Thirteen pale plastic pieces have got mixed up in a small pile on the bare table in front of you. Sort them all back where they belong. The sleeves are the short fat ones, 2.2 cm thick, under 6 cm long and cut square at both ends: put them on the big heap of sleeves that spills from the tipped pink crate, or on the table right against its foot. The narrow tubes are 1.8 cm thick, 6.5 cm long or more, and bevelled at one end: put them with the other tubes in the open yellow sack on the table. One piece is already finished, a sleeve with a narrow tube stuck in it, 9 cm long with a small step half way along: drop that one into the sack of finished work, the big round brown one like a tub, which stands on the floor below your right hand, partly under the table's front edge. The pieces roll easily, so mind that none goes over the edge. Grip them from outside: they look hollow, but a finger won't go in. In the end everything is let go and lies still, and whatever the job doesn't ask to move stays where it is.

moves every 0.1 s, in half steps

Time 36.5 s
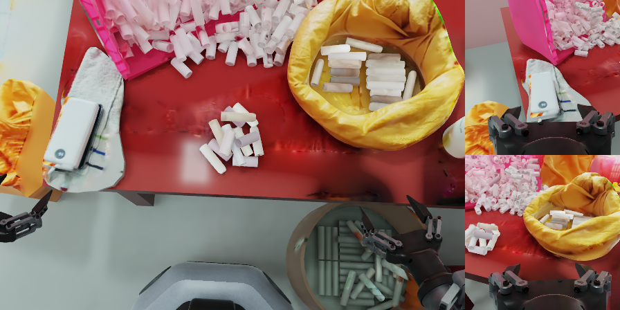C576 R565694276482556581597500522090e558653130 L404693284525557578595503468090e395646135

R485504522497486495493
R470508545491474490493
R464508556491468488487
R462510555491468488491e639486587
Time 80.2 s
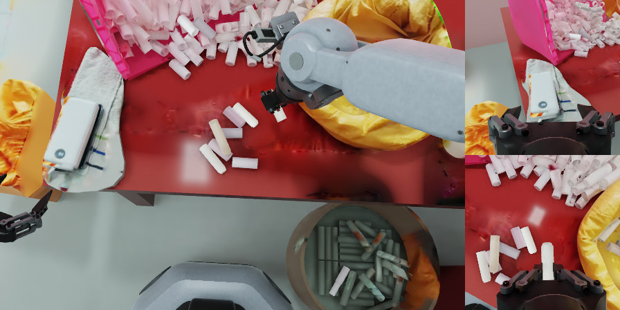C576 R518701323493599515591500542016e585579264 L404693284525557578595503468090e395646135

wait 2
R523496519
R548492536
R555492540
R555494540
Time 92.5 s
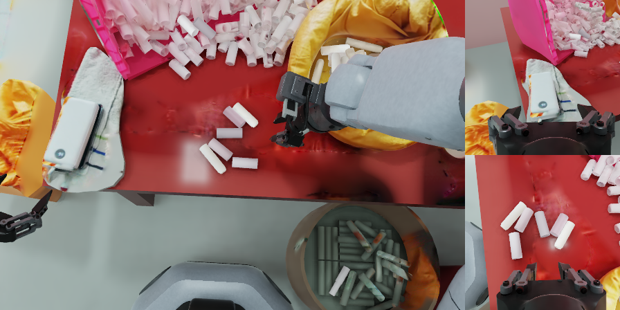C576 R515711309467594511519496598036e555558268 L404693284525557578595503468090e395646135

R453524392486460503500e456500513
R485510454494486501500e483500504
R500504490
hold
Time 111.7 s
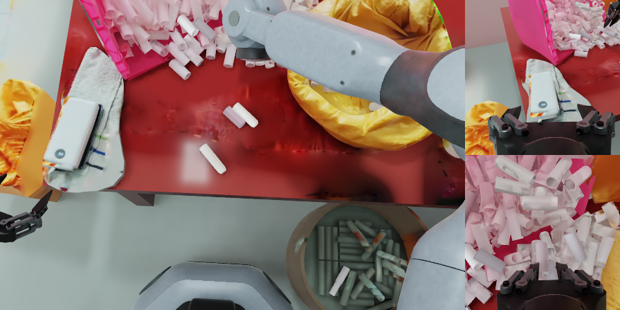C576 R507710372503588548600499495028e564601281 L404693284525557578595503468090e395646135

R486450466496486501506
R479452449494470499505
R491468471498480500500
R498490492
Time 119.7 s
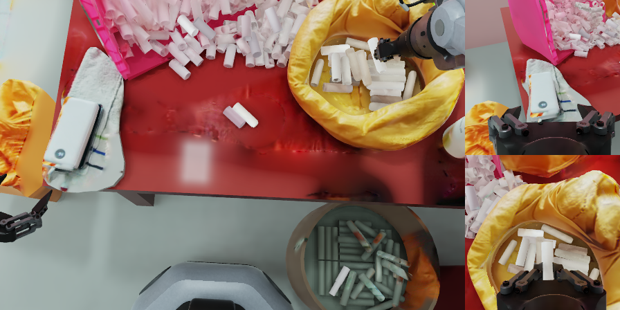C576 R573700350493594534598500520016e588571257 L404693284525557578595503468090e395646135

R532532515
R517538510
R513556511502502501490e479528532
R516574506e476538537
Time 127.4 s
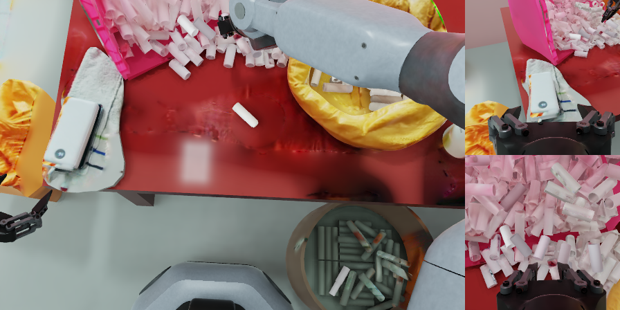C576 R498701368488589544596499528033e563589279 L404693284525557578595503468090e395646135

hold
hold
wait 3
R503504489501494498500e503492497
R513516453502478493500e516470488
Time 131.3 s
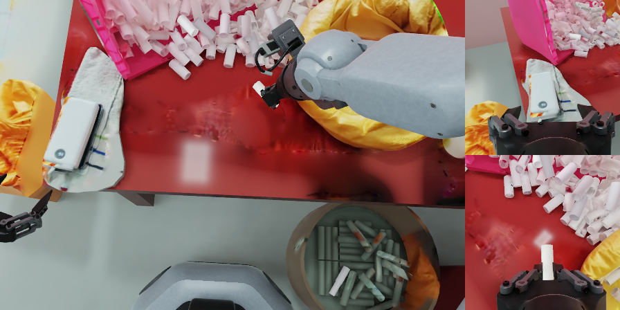C576 R516708334479594527579500561016e574573268 L404693284525557578595503468090e395646135

R569450530500534500490e512460472
R570448534500536500490e502456475
R545470522501520498490
R516490508
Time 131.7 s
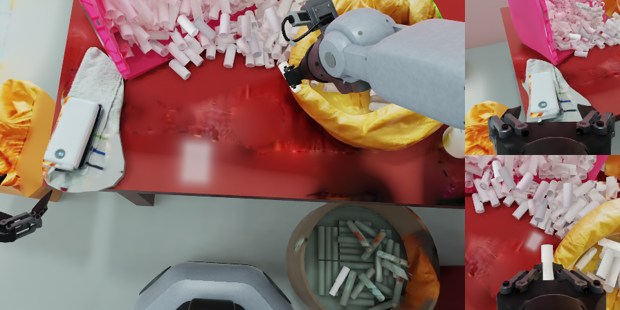C576 R526700339484594531589500545016e576567264 L404693284525557578595503468090e395646135

R503502497
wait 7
R528506512498506500490
R554510526498512500490
R554508528500512500490
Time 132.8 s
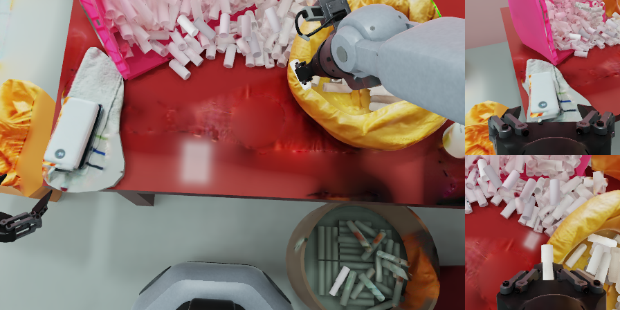C576 R533702342486594531591500541016e577568264 L404693284525557578595503468090e395646135

R550506527500512500490e491498504
R557508529500514500490e487498507
R564506536501514498490
R562510534500514500490
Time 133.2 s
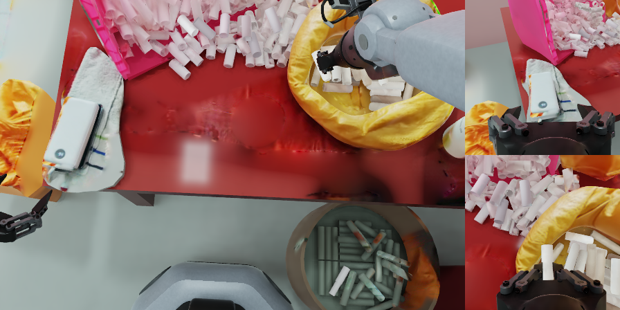C576 R545703348490594532595499532016e577569265 L404693284525557578595503468090e395646135

R561516532500516502490
R561518532500516500490
R557528529500514500490e488520517
R552536528500512502490e483524523
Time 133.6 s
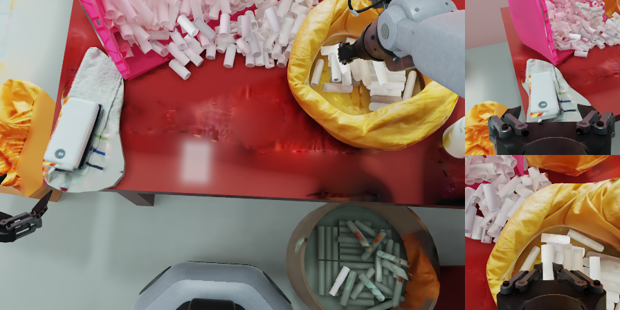C576 R557708353493594533598500522016e577574267 L404693284525557578595503468090e395646135

R549538523500510500490
R540538521502506500490
R527538518
R516526508500502500514
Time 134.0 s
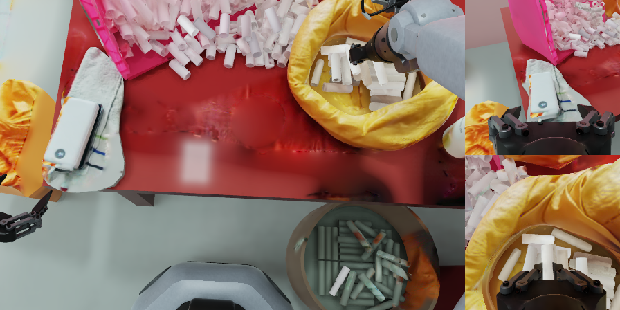C576 R565717357494594533598500518017e576578270 L404693284525557578595503468090e395646135

R505508505500502500509e486504510
R495470503500500500507e485472498
R490438500
R466414488502500501513
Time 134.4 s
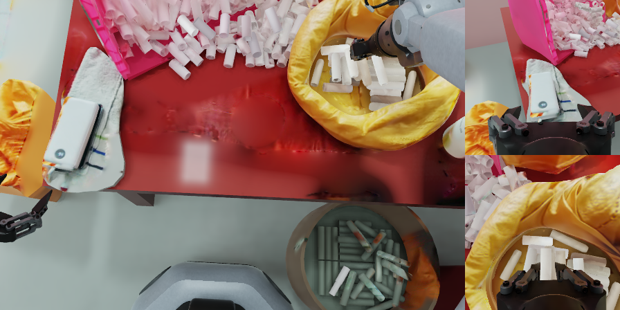C576 R563709356495594533598499518026e575574268 L404693284525557578595503468090e395646135

R447408470500500502513
R432408459499498502517
R428408460500498500510e472416460
R451446475500498500506e474446478
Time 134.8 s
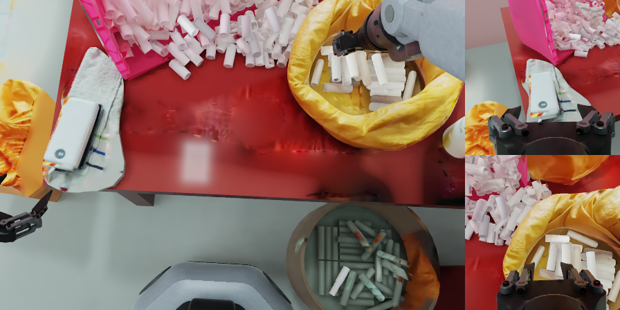C576 R552691349494594533598500518044e573559261 L404693284525557578595503468090e395646135

R485484491
R503504497
hold
hold
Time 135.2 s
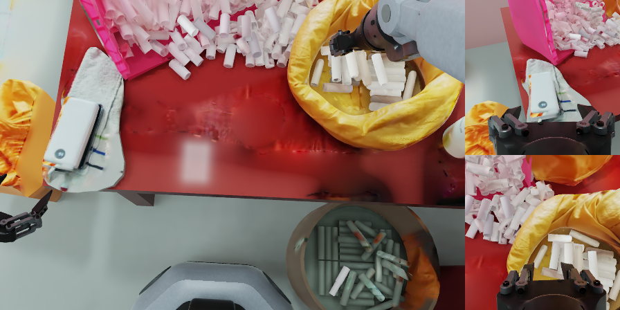C576 R551690348494594533598499518045e571557260 L404693284525557578595503468090e395646135

hold
hold
hold
hold
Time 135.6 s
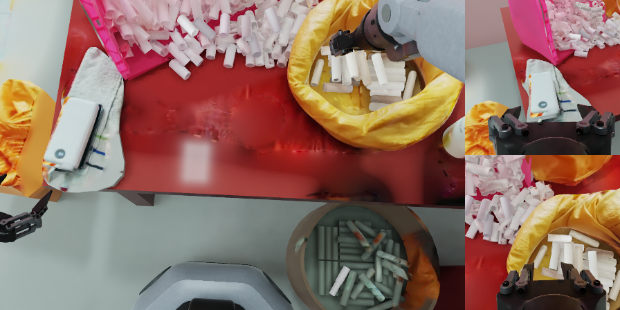C576 R551690349494594533598500518045e571557260 L404693284525557578595503468090e395646135

hold
hold
hold
hold
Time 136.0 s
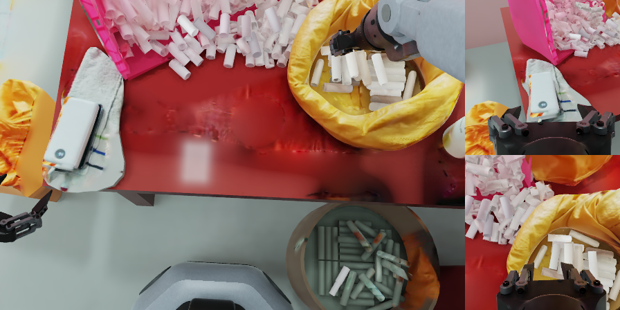C576 R551690349494594533598500518045e571557260 L404693284525557578595503468090e395646135

hold
hold
hold
hold
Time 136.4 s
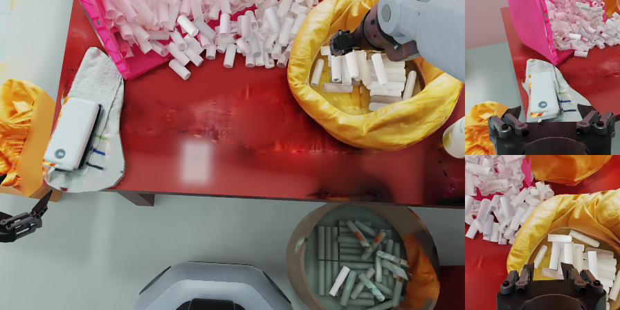C576 R551690349494594533598500518045e571557260 L404693284525557578595503468090e395646135

done
